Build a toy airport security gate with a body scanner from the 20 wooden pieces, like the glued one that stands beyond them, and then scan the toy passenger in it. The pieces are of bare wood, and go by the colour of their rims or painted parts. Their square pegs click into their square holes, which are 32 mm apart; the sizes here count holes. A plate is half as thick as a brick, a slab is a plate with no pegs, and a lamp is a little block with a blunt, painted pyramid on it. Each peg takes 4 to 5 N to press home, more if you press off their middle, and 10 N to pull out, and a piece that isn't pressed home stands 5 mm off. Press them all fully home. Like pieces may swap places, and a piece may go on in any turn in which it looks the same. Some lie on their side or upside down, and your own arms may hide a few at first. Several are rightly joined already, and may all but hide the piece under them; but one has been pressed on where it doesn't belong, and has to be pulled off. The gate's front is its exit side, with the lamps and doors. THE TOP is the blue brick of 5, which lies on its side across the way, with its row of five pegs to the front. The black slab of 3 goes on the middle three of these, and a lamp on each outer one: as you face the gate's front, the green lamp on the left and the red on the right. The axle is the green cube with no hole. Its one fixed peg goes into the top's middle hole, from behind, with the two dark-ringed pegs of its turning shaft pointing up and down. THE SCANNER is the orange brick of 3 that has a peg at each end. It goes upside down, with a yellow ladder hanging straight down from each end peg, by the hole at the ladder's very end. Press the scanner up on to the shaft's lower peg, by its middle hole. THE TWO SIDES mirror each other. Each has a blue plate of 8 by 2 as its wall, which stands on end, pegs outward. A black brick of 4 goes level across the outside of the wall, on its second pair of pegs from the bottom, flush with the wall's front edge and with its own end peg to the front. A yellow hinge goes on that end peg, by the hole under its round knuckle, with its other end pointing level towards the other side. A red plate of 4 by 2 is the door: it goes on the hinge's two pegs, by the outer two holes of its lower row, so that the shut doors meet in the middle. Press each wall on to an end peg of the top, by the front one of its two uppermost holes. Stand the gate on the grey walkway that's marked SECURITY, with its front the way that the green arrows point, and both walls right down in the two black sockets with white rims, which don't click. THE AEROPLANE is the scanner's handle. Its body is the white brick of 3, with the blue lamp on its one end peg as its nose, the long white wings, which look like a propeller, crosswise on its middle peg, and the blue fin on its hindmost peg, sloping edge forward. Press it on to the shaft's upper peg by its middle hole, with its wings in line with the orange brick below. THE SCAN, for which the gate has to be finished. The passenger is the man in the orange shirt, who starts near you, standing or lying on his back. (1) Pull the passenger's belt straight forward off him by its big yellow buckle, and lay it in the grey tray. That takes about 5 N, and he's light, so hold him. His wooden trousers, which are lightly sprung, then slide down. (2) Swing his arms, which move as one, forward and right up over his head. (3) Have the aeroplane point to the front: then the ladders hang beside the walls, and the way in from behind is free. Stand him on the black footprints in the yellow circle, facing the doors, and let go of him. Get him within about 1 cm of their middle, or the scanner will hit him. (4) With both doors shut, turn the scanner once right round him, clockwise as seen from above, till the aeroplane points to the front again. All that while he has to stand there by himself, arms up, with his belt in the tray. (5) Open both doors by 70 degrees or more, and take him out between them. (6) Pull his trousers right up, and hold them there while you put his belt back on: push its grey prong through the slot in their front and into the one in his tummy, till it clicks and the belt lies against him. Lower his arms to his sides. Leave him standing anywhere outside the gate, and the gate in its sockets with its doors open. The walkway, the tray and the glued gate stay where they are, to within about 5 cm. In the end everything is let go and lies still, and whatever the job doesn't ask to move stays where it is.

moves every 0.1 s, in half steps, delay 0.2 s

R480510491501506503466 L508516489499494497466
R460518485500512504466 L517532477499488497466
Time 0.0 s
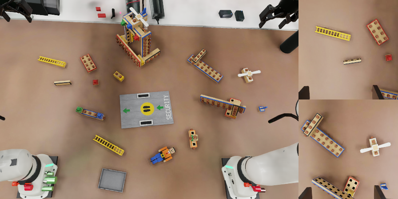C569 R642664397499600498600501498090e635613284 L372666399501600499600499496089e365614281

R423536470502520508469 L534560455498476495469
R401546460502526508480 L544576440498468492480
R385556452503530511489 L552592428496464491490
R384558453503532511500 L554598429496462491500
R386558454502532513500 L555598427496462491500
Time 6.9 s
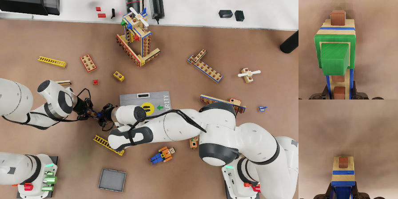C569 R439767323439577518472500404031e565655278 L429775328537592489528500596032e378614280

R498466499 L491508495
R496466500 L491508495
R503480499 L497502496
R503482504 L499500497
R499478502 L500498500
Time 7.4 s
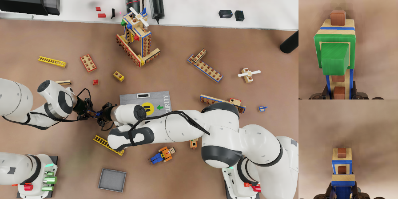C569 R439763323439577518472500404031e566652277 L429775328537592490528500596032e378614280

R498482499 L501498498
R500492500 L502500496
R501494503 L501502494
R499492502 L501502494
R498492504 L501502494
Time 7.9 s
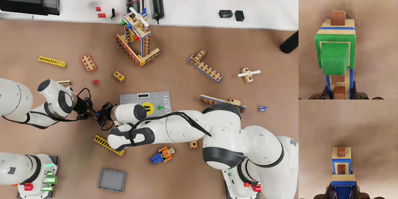C569 R439761323439577518472500404031e566650276 L429774329537592490528500596032e378614280

R497494501 L500500496
hold
hold
hold
hold
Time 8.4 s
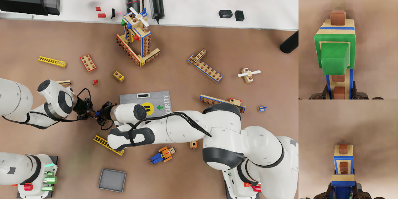C569 R439760323438577518472500404031e566650275 L429774328537592489528500596032e378614280

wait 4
R515496490505486491490 L500500500500500500520
R528492479507474483490 L500500500500500500520
R553484461510452469490 L492480502500500500520
R569484448515434460490 L484460505500500500513
R581490442510424460490 L473434524501498503509
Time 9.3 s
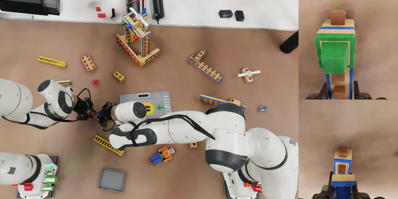C569 R444758319445583511493508401031e569644274 L428773328537592489528500596048e378613277

R579494443508418464490 L468426542499496506506
R578502444501414469490 L453430575498492512500
R577502446496414473490 L438440594498486517500
R574504442488414480490 L410456590498482521500
R574510442483414484490 L394464570498482521500
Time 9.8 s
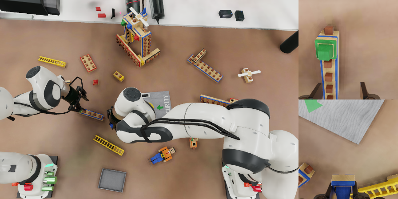C569 R463757305473595487562506421031e577634273 L420757340532594492522501597058e374610264

R573516441476412489490 L393482576499480522500
R571520445472414494490 L403494595501480523500
R571524445466418500490 L413520606501480523500
R571524445462420502490 L412534605502480522500
R563528450461430504490 L425544589504484518500
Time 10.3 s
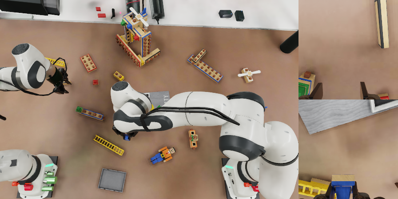C569 R486761287510589456599490501031e576640282 L392751365512599497501503600058e369611272

R552530458462440507490 L439546574503488515500
R530536478477464506490 L461538552503492511500
R513538493490486501490 L471528537502494508500
R500520500 L489512517
R500506500 L497506505
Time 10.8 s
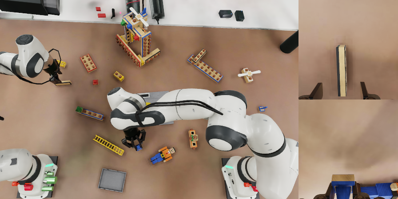C569 R497768278529577443590499544031e572651289 L378760381501600500490500599058e364617289

R498498504
hold
hold
hold
hold
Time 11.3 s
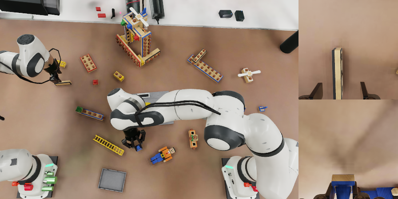C569 R497770278529577443589500545031e572653289 L377761382500600500489500599058e364618291

hold
hold
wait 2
R500506500 L499518502
R500510500 L496538503
R500514500 L498554504
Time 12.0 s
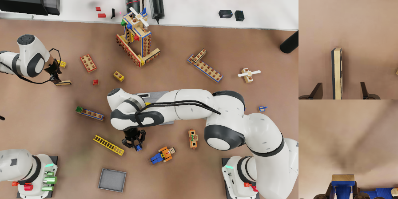C569 R497770278529577443589500545031e572653290 L377762382500600500489500599058e364619292

R500512500 L497554505
R499512502 L499534511
R499512502 L498522512
R499512502 L498504517
R500512500 L498496520
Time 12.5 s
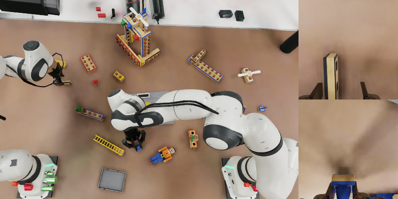C569 R497774278529577443589500545031e571655290 L376774384500600500489500599058e363623299

R500506500 L498490521
L498492520
L498494517
L498494517
L500490500
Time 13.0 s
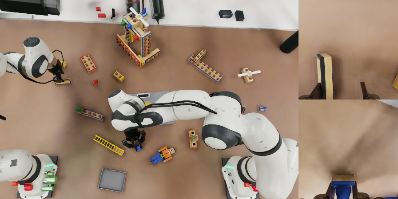C569 R497775278529577443589500545031e571656290 L375772389500600500489499599058e363624301

L504486484
L505482473
L504480475
L503490486
L501498494
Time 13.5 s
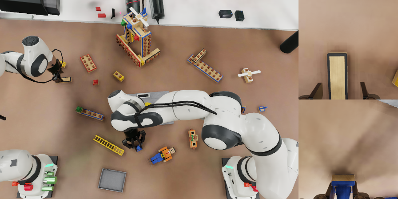C569 R497775278529577443589500545031e571656290 L376769386499600500489500599058e363623299

hold
hold
hold
hold
hold
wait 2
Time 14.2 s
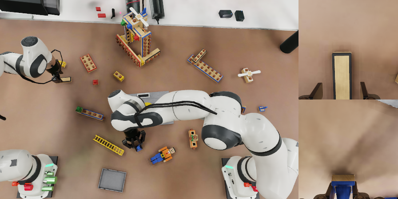C569 R497775278529577443589500545031e571656290 L376769386500600500489500599058e363622298

hold
R500500500500500500520
R500500500500500500520
R500500500500500500520
R500500500499498502513
hold
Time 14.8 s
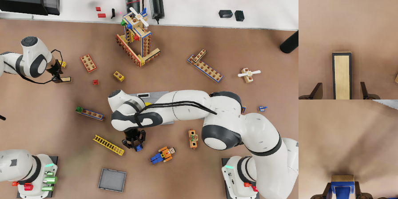C569 R497775278529577443589500545047e571656290 L376769386500600500489500599058e363622298

hold
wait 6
R493482512
R486464526
R506448544508514502500
R531448553514528503500
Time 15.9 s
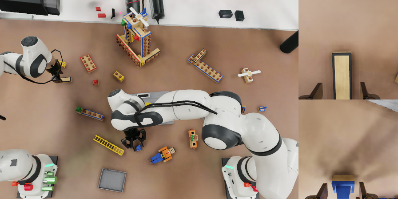C569 R496772281529577443589501546051e573652290 L376769386500600500489500599058e363622298

R568462546521540507500
R550484520515526506500
R560496514519530508500
R575492529528550504500
R575486534523538503500
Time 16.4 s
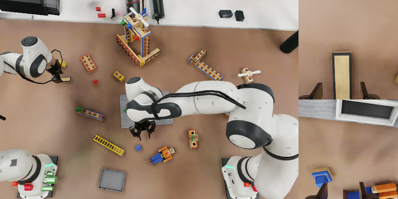C569 R506764290511586450598499520051e588632286 L376769386500600500489500599058e363622298

R587476529525540504500
R585484541531558497500
R638482561542570493500
R629468552538566489500
R602474555535562485500
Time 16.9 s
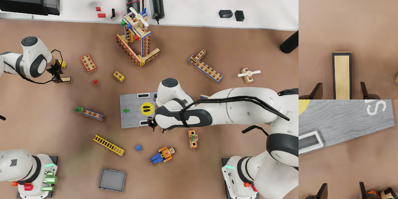C569 R529760302494596472597499475051e605615274 L376769386500600500489500599058e363622298

R594482567532560479500
R589480575528560477500
R588474586526562473500
R593474593524564468500
R602474594520564463500
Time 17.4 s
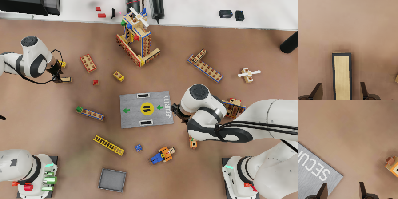C569 R559753321507600505561500421051e623607261 L376769386500600500489500599058e363622298

R605474588515564465500
R613476577508562464500
R619476566506560464500
R627474539501560464500
R631476518498558465500
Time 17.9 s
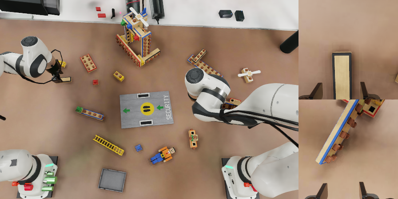C569 R585747340540592504511500401051e623608265 L376769386500600500489500599058e363622298

R618478496494550469500
R597482484493544476500
R565486481493532483500
R544490485495520488500
R517496493498510495500
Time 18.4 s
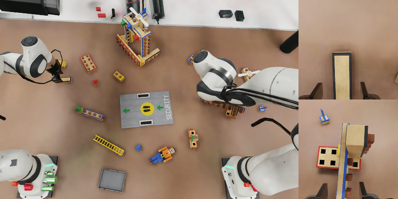C569 R618741340560576475462500408051e622610274 L376769386500600500489500599058e363622298

R504498497
R496500503
hold
hold
hold
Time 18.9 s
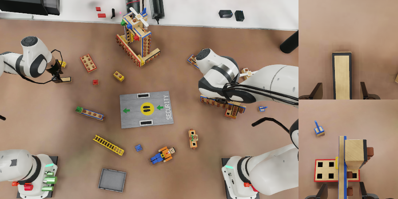C569 R620740340561574472458501409051e622610275 L376769386500600500489500599058e363622298

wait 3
R509512496
R518524492
R527538487
R532542488
R530540487 L500518500
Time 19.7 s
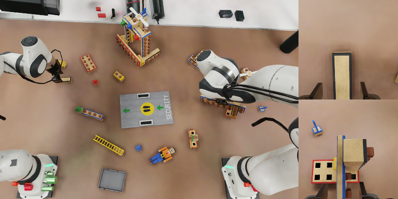C569 R622743338561574471458500409051e622611276 L376769386500600500489500599058e363622298

R529536488 L500536500
R523528492 L499548502
R519524494 L498542504
R510514499 L498518504
R504506500 L498502504
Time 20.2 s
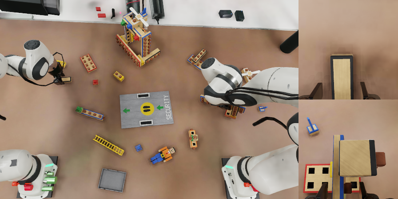C569 R629753335561574472458500409051e622611278 L376777385501600500489501599058e362625302

R500498500500500500460 L498496504502498501460
R500498500500500500460 L498498499500498500460
R500498500500500500460 L499500497500500500460
R500500500500500500463 L500500500500500500460
R501500498500500500472 L500500500500500500465
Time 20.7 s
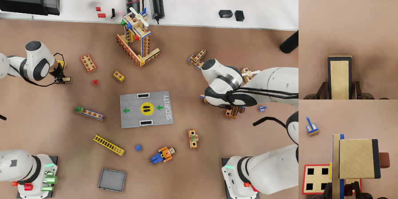C569 R630753335561574472458500409033e622612278 L376777386500600500488500599039e363626303

R501500498500500500472 L500500500500500500469
R501500498500500500472 L500500500500500500469
L500500500500500500469
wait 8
R496478503499500502490 L501478498
R494456503 L504456497
R452442522498498520490 L527428467500506500490
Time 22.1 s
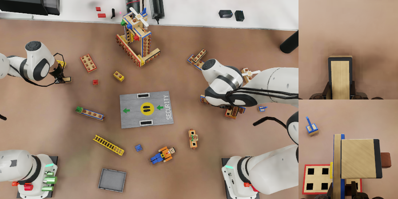C569 R630753335560575472458500409028e623611277 L376776386500600500488500599031e363624300

R411446538498496538490 L552420437500512500490
R377458543499496547490 L574428410500516500490
R374466532499494547490 L577436403500520500490
R363476510499492552490 L582452399498520499490
R362476494500492555490 L583460397498520499490
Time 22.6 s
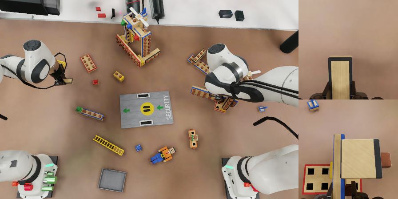C569 R607741343535590474463488408028e626608269 L389758370500600501501499600031e368614281

R369478465504492556490 L592478402500522500490
R373482445505492557490 L598492407500522500490
R381490422507492563490 L602514412500520500490
R383494421510490567490 L601524418500520500490
R390502427512492566490 L570536417500516500490
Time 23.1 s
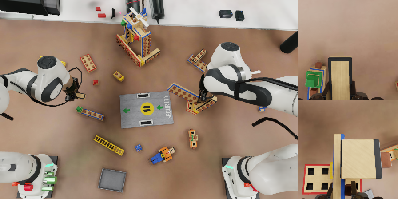C569 R573736333488597478481476405028e631606259 L414753345500600500521500598031e375610262

R392506435511492563490 L538540416500510500490
R390508459512494559490 L507540449
R392510478513496552490 L503536477
R392516489515496549490 L502520501
R395518489513496548490 L501510503
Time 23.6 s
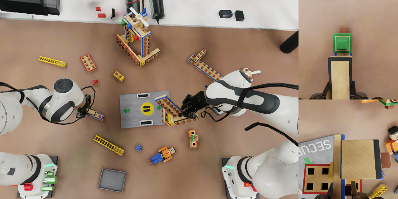C569 R545738317441579484501481402028e632606255 L425762329499600501530500596031e377610260

R392522489514498551490
R385526490515498551490
R392538489516500547490
R404544493514500542490
R444540506509502525490
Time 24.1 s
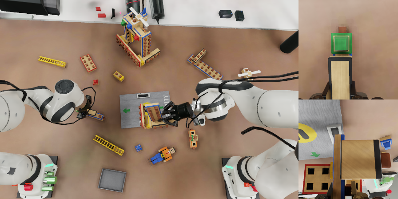C569 R518745312413548489510495401028e615611270 L425763329500600500529500596031e378610262

R478536515504502509490
R496512516
R493494508
R495496502
R497496501
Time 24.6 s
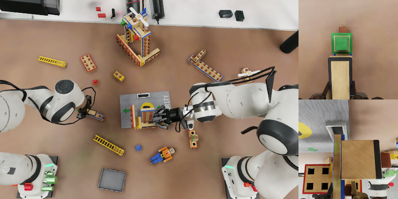C569 R511753313408539491509500400028e603619281 L425763329499600500530500596031e378610262

R498496504
R498496504
R498496504
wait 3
R498504504
R499508506501500503490
R500516504
R501520503
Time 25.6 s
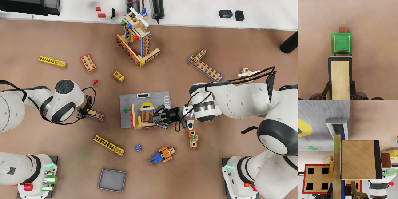C569 R510753314408538492509500400028e602619281 L425763329499600500530500596031e378610262

R499512502
R497508501
R500512500
R501514498
R500512500
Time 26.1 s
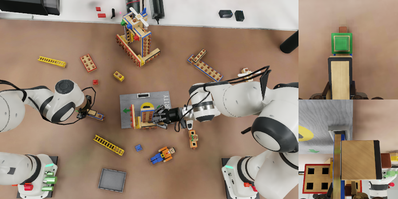C569 R511756314408538492509501400028e600621284 L425763329499600500530500596031e378610262

R502512501499500497490
R503512499
R503516499
R504520500
R503520499
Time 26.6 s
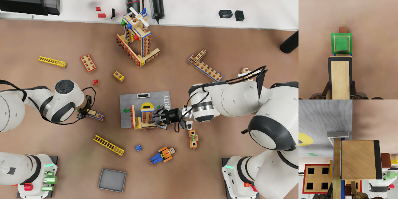C569 R511758314408538492509500400028e599622285 L425763329499600500530500596031e378610262

R500500500500500500490
hold
hold
hold
hold
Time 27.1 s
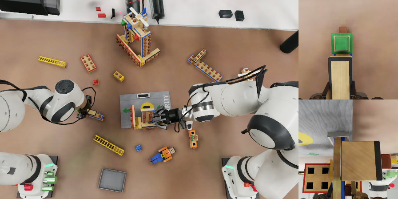C569 R511758314408537492509501400028e599622285 L425763329499600500530500596031e378610262

L500506500499502497490
L499510502
L501514503
L502514501
L502514501
L502514501
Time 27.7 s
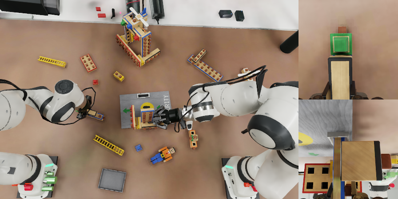C569 R511758314408537492509500400028e599622285 L425765329500600500530500595031e378610265

L501514503
L501514503
L500512500
L499512497
L499512497
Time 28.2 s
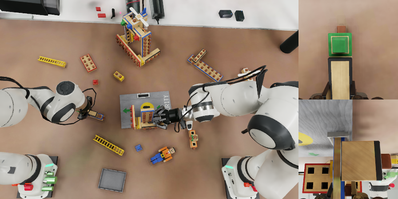C569 R511758314408537492509500400028e599622285 L425768329500600500530500595031e378611269

L498516495498500499490
L497520494
L495522493496500500490
L497516494
L500500500500500500490
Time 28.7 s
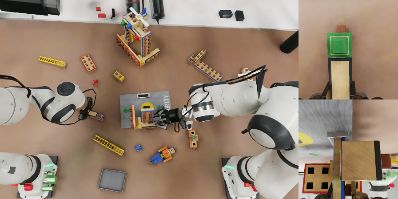C569 R511758314408537492509500400028e599622285 L425769329500600500530500595031e378612270

L500500500
L503490504
L503492504
L502494501e500498496
hold
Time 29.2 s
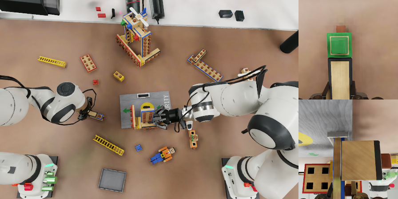C569 R511758314408537492509500400028e599622285 L424768329500600500530500595031e378611270

hold
hold
L499504497497500501490
L497506494496498500490
L497504496
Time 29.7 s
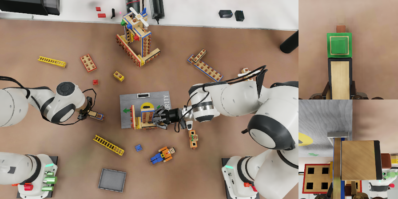C569 R511758314408538492509500400028e599622285 L424768329500600500530500595031e378611269

hold
L499498502502500505490
L497500501503500511490
L499500502503500511490
hold
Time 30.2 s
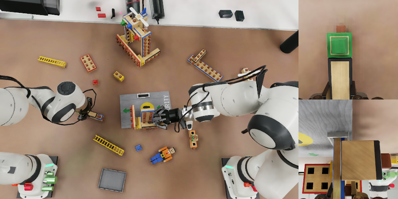C569 R511758314408538492509500400028e599622285 L424769328498600499530502596031e378611270

L498502499504500493490
L498502499508500486490
L494500499499500486490
L494498499488500489490
L501498503488500493490
